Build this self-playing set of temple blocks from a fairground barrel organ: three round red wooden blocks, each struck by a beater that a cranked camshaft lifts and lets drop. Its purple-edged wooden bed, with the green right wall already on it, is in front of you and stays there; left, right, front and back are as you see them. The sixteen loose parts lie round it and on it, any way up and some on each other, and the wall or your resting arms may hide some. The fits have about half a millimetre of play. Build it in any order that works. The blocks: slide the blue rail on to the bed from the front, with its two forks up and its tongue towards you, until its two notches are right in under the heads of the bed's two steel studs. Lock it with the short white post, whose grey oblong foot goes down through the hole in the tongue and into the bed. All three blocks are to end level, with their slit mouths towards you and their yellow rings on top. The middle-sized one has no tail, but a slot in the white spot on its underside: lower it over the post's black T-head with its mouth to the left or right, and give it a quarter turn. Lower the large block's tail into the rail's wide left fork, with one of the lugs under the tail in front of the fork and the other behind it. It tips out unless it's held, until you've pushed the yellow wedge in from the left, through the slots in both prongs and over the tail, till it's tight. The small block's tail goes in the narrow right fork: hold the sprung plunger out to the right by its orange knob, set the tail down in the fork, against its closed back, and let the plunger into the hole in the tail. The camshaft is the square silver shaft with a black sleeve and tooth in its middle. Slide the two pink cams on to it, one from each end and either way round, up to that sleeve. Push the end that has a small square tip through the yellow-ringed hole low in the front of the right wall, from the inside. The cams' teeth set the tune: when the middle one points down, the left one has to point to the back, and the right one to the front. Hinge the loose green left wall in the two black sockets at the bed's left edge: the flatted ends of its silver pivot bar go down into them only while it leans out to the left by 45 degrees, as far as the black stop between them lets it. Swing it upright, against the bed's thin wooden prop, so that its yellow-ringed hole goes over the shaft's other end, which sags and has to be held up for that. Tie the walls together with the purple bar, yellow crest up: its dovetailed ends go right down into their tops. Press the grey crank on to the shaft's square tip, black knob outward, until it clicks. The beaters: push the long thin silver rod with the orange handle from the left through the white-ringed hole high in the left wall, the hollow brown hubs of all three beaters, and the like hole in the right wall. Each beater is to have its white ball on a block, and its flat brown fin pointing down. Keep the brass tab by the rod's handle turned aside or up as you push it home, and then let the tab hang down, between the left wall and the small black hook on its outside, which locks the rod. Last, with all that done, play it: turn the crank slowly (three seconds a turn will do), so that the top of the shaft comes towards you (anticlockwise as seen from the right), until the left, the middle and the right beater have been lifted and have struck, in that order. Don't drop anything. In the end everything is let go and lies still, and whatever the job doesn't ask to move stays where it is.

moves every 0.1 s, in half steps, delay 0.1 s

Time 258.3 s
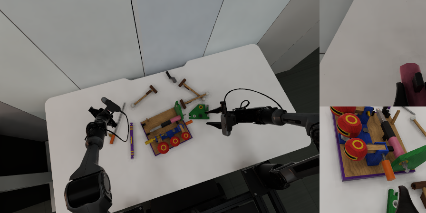C573 R556694295419557514486459590044 L433712306482584552575545452021

L512494441469534523490
L511494438469534523490
L507496437469534523490
L505500436467534523490
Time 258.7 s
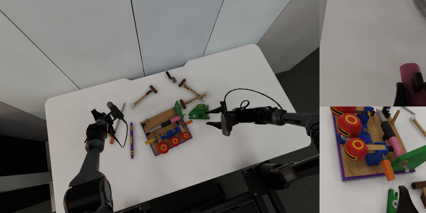C573 R556694295419557514486459590044 L434711297481589541559544432021

L501502435466534524490
L497504434466534524490
L493506434466534524490
L490508435466532524490
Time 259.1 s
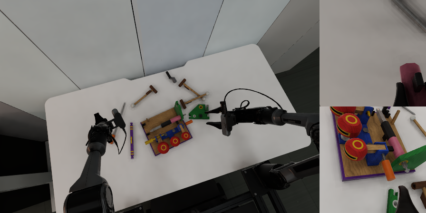C573 R556694295419557514486459590044 L434711288476592529540537416021

L486512436466532524490
L483516437468532525490
L480522440468534527490
L481524445468532525490
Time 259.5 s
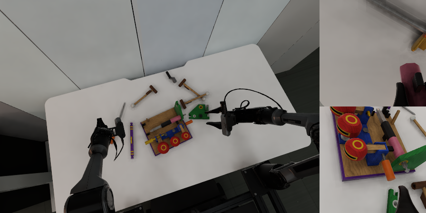C573 R556694295419557514486459590044 L431712279468593519520526406021

L486518461476524519490
L487522464478520516490
L489526465480520514490
L491526463478520514490
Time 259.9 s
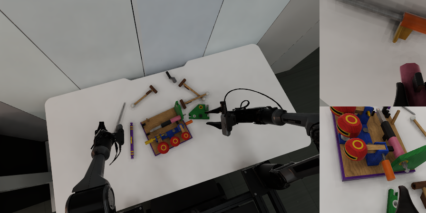C573 R556694295419557514486459590044 L428714275461591514504517402021

L493522470483516511490
L494518475486514510490
L494518475486512510490
L494520475484514509490
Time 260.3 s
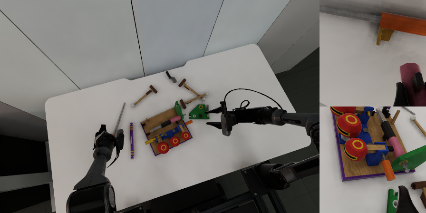C573 R556694295419557514486459590044 L426716272456589512494511401021

L496520473484514509490
L494518473483514511490
L496514475487510508490
L498512480490504505490
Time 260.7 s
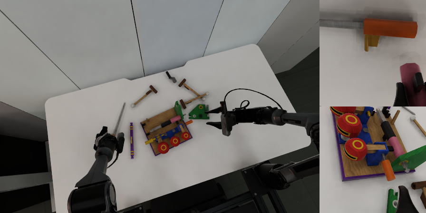C573 R556694295419557514486459590044 L425718270453588511486505401021

L499510483493502502490
L501508485493500502490
L501508485
L501508485
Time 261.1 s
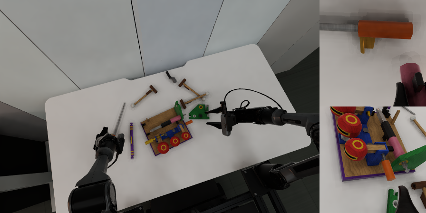C573 R556694295419557514486459590044 L425718269452587510484503401021

L502506488
L501504492
L499502496
hold
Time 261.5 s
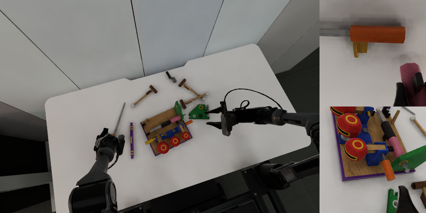C573 R556694295419557514486459590044 L425719268452587508484501401021

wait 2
L500506500
L500512500
L500512500
L502514501
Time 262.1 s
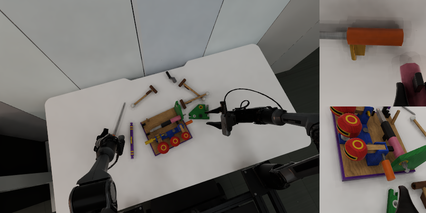C573 R556694295419557514486459590044 L425720267451587507485500401021

L501516503
L502514505
L504508506
L504504506
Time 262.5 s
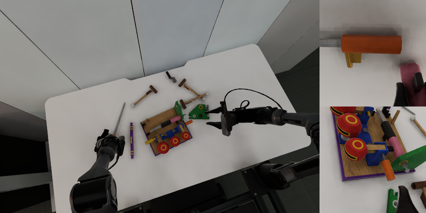C573 R556694295419557514486459590044 L425722267451587507485499401021

L504502506
L504502506
L504502506
L502500505
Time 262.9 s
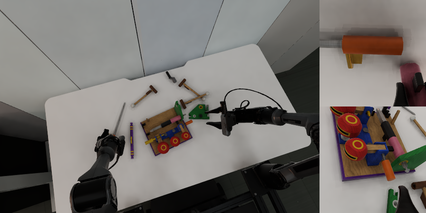C573 R556694295419557514486459590044 L425722267451587507485500401021

hold
hold
L500500500500500500524
L500500500500500500524
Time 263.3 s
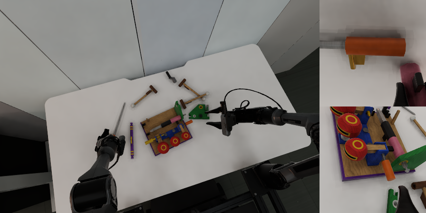C573 R556694295419557514486459590044 L425723267452587508485500401023

L500500500500500500519
hold
hold
hold
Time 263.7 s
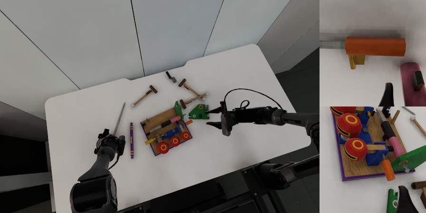C573 R556694295419557514486459590044 L425723267452587508484500401043

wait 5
L507488498
L513476498
L521460494501496496500
L522446491502494494500
L511448485507484485500
L502456482512478479500
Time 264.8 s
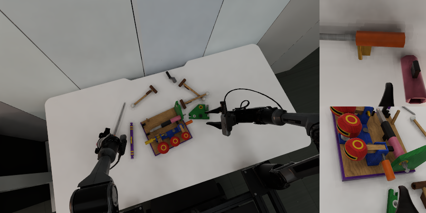C573 R556694295419557514486459590044 L429717268454588509485503401043

L491462484519472475500
L485464489524470472500
L477466499530470474500
L470468507533470477500
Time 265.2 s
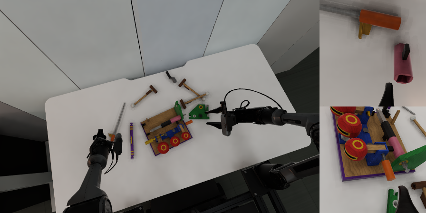C573 R556694295419557514486459590044 L427711265464593511501512401043

L458476511536470483500
L450482510538468488500
L444488510539468490500
L438492508539466492500
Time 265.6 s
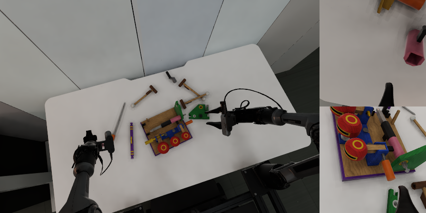C573 R556694295419557514486459590044 L420709266470593523518529406043

L438496508541464493500
L439502505541464491500
L446510503540468488500
L451514500539470486500
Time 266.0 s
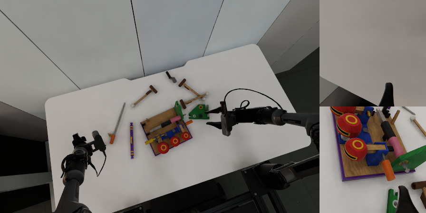C573 R556694295419557514486459590044 L411709266468588536537546419043

L461518497538472481500
L470518496539472477500
L484520497537476472500
L494520498536480470500
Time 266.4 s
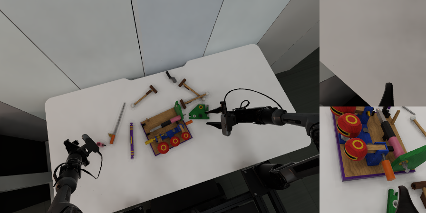C573 R556694295419557514486459590044 L405713265470582548554556437043

L505518498534482467500
L512516496533482465500
L519512494532484462500
L523510493531486460500
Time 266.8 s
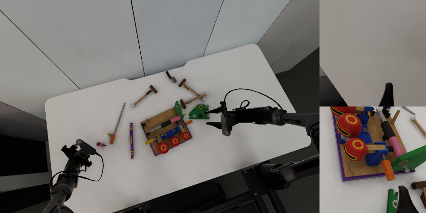C573 R556694295419557514486459590044 L405717264478578559569555453044

L530506493529486459500
L532504494529486457500
L536500493527488457500
L536496493526488456500
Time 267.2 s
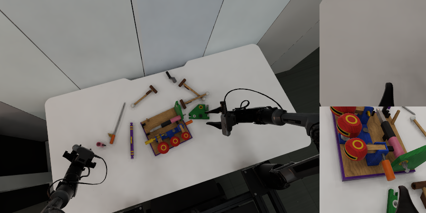C573 R556694295419557514486459590044 L410719262490572569583544467044

L539492492524488455500
L541488491524490455500
L537486489521490456500
L535484491520492460500
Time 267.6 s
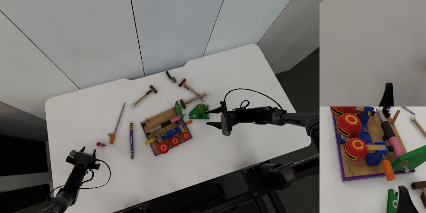C573 R556694295419557514486459590044 L417718261501564577593527476044

L528486493516494465500
L523488493513494473500
L519488494510494476500
L518488496510496478500
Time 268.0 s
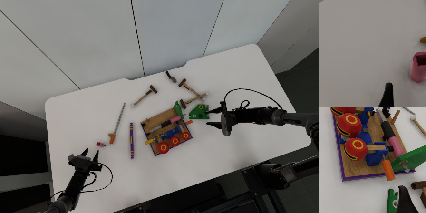C573 R556694295419557514486459590044 L421717260509557582597512481044

L516486495510496478500
L518488496510496478500
L514490496508496484500
L507492498506498489500
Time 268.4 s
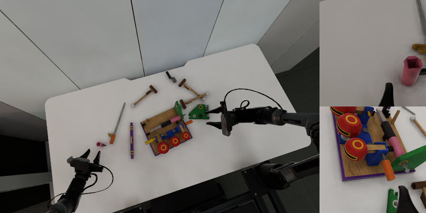C573 R556694295419557514486459590044 L424715259513553584599502483044

L503494499504498495500
L500496500
hold
hold
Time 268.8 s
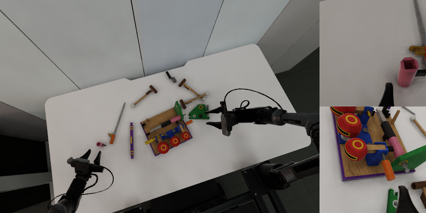C573 R556694295419557514486459590044 L425715259514551585599501483044

hold
hold
hold
hold
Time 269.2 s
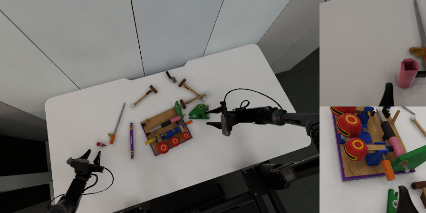C573 R556694295419557514486459590044 L425714259514550585599500484044

hold
L502502505
L505506510
L504508512
L505506516
L505506516502498501500
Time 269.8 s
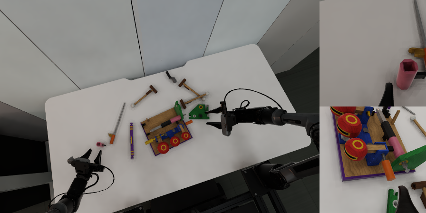C573 R556694295419557514486459590044 L425715260514550585599498484044

L505504516
L503506516
L502506518
L502506518
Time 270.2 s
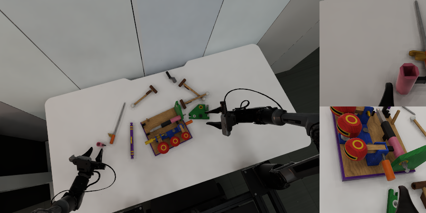C573 R556694295419557514486459590044 L426716262514550586599498485044

L502506520
L499506521
L495506520
L493506521502500505500
